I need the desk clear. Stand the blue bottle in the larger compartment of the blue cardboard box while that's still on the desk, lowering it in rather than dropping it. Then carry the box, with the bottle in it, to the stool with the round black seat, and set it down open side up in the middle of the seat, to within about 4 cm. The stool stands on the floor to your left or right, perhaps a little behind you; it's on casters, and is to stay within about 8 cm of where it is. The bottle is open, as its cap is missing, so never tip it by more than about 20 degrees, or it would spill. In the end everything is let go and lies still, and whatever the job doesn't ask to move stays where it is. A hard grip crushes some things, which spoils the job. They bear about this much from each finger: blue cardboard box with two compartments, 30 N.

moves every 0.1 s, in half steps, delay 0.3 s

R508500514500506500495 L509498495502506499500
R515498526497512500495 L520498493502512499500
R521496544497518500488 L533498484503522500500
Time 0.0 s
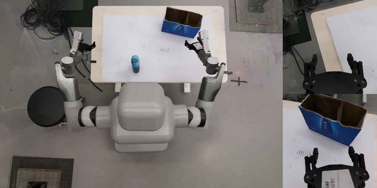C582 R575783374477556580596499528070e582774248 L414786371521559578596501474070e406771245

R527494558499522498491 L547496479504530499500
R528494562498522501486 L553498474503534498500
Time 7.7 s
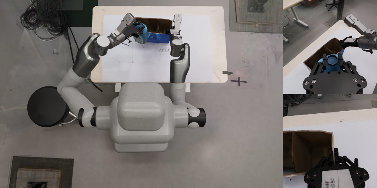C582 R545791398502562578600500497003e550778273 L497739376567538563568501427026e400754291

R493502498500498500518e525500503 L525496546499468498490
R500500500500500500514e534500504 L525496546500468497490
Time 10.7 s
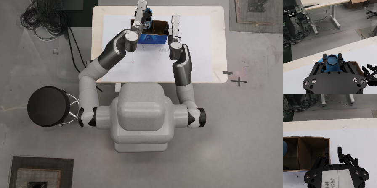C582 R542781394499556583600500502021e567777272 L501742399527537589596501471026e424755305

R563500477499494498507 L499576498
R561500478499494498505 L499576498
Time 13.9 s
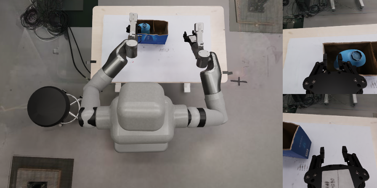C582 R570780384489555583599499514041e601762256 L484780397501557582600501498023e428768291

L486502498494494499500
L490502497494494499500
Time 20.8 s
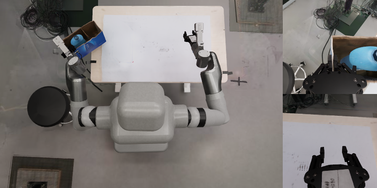C582 R570780384489555583599499514041e603760256 L379785358449561560576500565003e412774245

L448502446499484498500
L447500445500484500500
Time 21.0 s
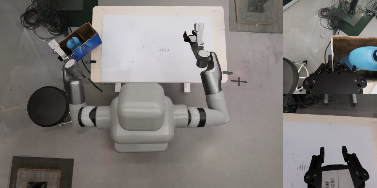C582 R570780384489555583599499514041e603760256 L373785353445561557573501569003e413773242

L449500443500486500500
L450502442500486500500
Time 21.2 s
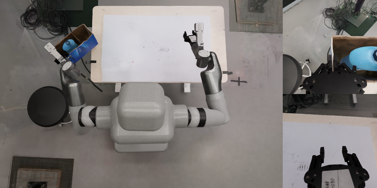C582 R570780384489555583599499514041e603760256 L368785348443561554569500573003e414773239

L452500444500484500500
L453502443500484500500
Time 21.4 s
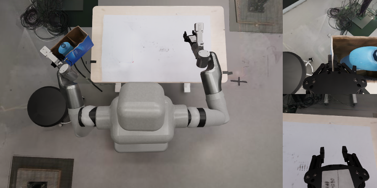C582 R570780384489555583599499514041e603760256 L362785343440561551565500576003e415773236

L454502440500484500500
L454504440499484498500
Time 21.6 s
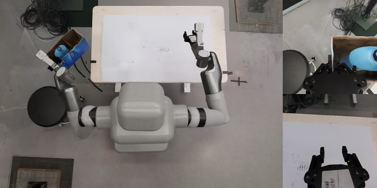C582 R570780384489555583599499514041e603760256 L357785337437561548561500579003e415772233

L458512442500484500500
L458520439498484501500
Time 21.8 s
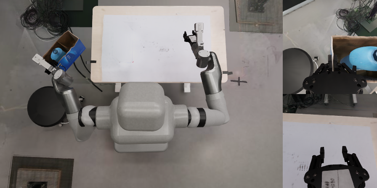C582 R570780384489555583599499514041e603760256 L353785331435561544556500583003e416772231

L460526438497486500500
L461530439499486498500
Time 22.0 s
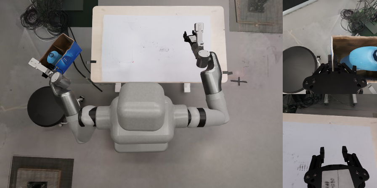C582 R570780384489555583599499514041e603760256 L348786326432561541552500586003e417771228

L462534438498484501500e524496476
L465536438498484501500e524498479
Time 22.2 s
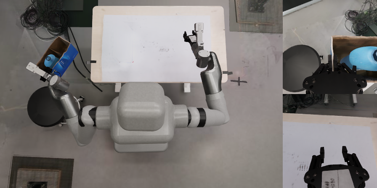C582 R570780384489555583599499514041e603760256 L344788320430561537547500588003e418771225

L468536439499486498500
L467536437499486498500
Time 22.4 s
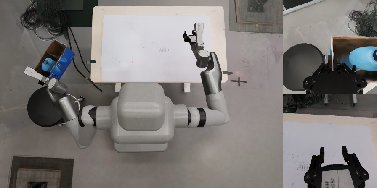C582 R570780384489555583599499514041e603760256 L340790314429561534543500590003e420770223

L467534437497486500500
L468536436497486500500
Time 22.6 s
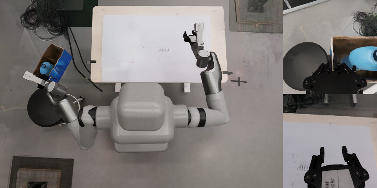C582 R570780384489555583599499514041e603760256 L337794309427561530538500592003e422770221

L470534435500486500500
L470534435500486500500
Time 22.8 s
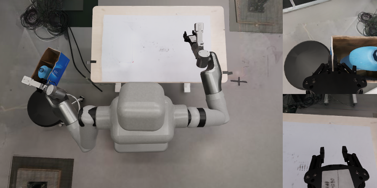C582 R570780384489555583599499514041e603760256 L334797303426561527534500594003e424769218

L471534434497484500500
L473536432497484500500
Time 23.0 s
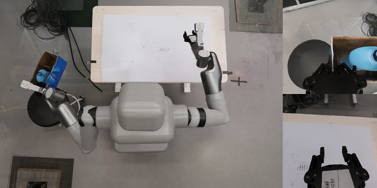C582 R570780384489555583599499514041e603760256 L331800297425561523530500596003e425768216

L476534436500486500500
L477534432498486501500
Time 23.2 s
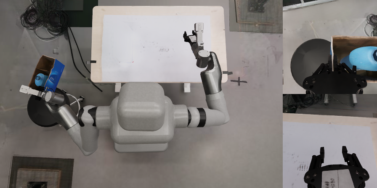C582 R570780384489555583599499514041e603760256 L328804291424561520525500597003e426767215

L479534430497486500500
L480534432499486498500
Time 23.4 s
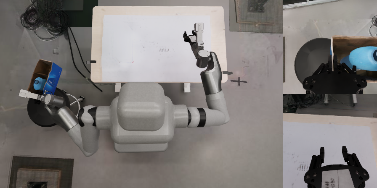C582 R570780384489555583599499514041e603760256 L326807285423561516520500598003e428767214

L480532432500486500500
L483534429499486498500
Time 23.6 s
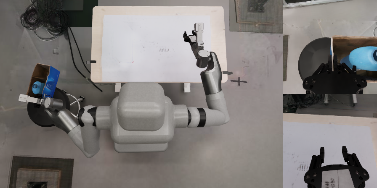C582 R570780384489555583599499514041e603760256 L323810278422561512515500599003e429767212

L486534430497486500500
L486532430498486501500
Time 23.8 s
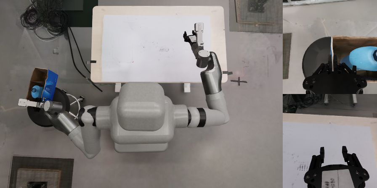C582 R570780384489555583599499514041e603760256 L321813272422561508510500599003e430766212

L489532433500486500500
L491528439499488498500e499488486
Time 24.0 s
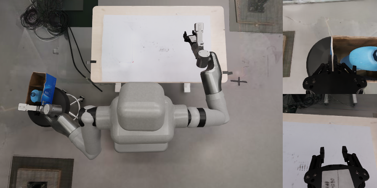C582 R570780384489555583599499514041e603760256 L320817265421562504506500600003e431766211

L493520455499492498500e493486485
L495514464497494500500
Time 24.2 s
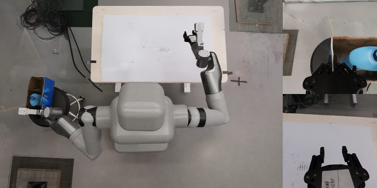C582 R570780384489555583599499514041e603760256 L319820259421561501501500600003e432765210

L497514470498494501500
L496514472
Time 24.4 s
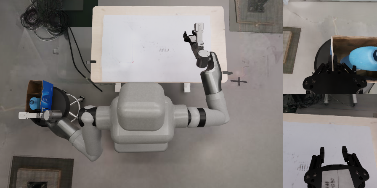C582 R570780384489555583599499514041e603760256 L318822254421562498497500600003e433765209

L496510475500496500500
L497506480
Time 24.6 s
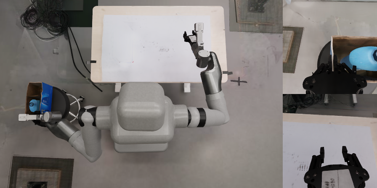C582 R570780384489555583599499514041e603760256 L317824251421562496495500600003e432764208

L498506484500496500500e489488489
L499508483e487486487
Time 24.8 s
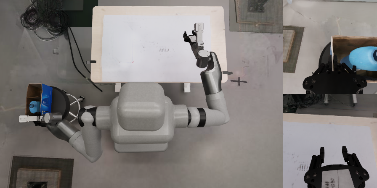C582 R570780384489555583599499514041e603760256 L317825249421561495494500600003e433764208

L498506484497498500500
L498508484
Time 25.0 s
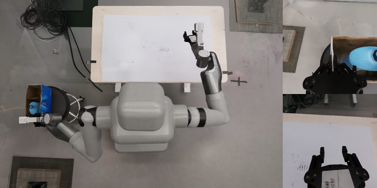C582 R570780384489555583599499514041e603760256 L317825247421561494493500600003e432763208

L497504490
L500502493
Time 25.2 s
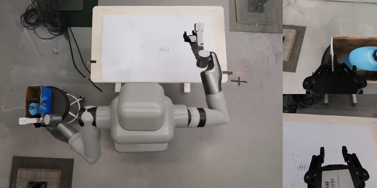C582 R570780384489555583599499514041e603760256 L317826245421561493492500600003e432762206

hold
hold
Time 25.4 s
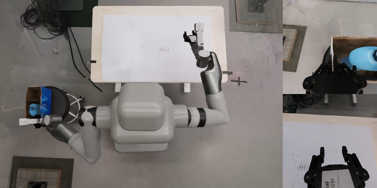C582 R570780384489555583599499514041e603760256 L317827244421562493491500600003e431762206

hold
L499506498
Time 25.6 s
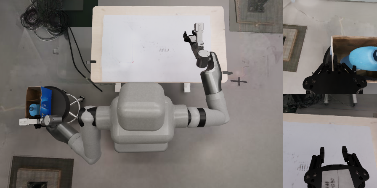C582 R570780384489555583599499514041e603760256 L317827244421562493491501600003e432762206

L499510498
L500510500
L498510501
L498512501
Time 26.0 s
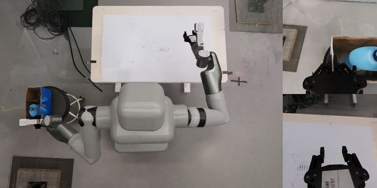C582 R570780384489555583599499514041e603760256 L317828244422562493491500600003e431762206

L500510503
L500508503e486494495
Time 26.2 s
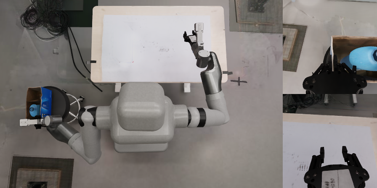C582 R570780384489555583599499514042e603760256 L317829244422562493491500600003e431762206

L500510503e486492495
L499512498
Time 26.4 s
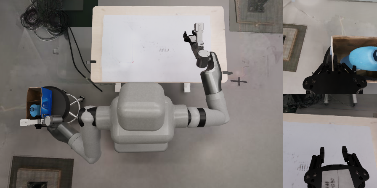C582 R570780384489555583599499514042e603760256 L317830243422562492491500600003e431762207

L502512499
L500510503
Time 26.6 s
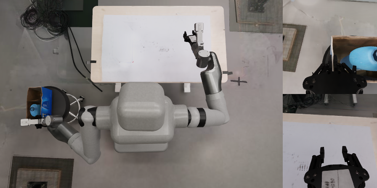C582 R570780384489555583599499514042e603760256 L316830244421561493491500600003e430762206

L500510503
L498510501
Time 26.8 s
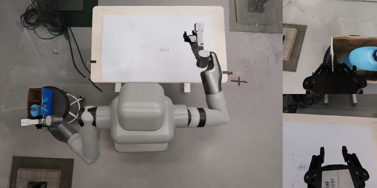C582 R570780384489555583599499514042e603760256 L317832243422562492491500600003e430762206

L501512502
L500500500
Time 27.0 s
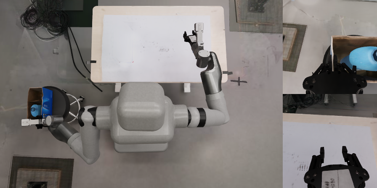C582 R570780384489555583599499514042e603760256 L316832244421561493491500600003e430762207

L500500500
hold
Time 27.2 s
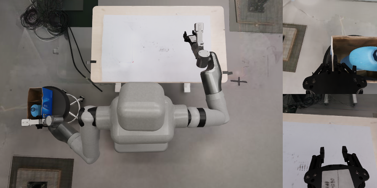C582 R570780384489555583599499514042e603760256 L316833243421561492491500600003e429762207

hold
hold
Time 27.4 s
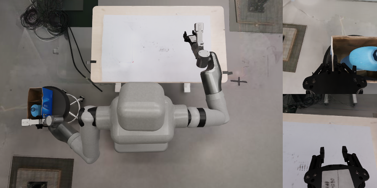C582 R570780384489555583599499514042e603760256 L316833244421561493491500600003e429762207

L500502500500500500514
L500502500500500500512
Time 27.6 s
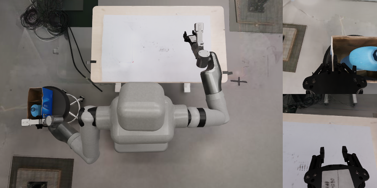C582 R570780384489555583599499514042e603760256 L316833244421561493491500600003e429762207

L500502500500500500509
hold
hold
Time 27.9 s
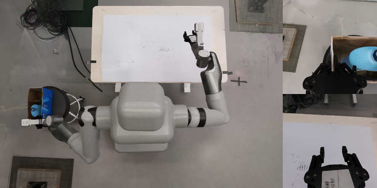C582 R570780384489555583599499514042e603760256 L316833243421561493491500600010e429762207

hold
hold
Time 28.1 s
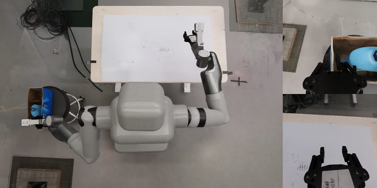C582 R570780384489555583599499514042e603760256 L316833243421561493491500600015e429762207

L503486500
L504474499
L505456496
L508444497
L506436498
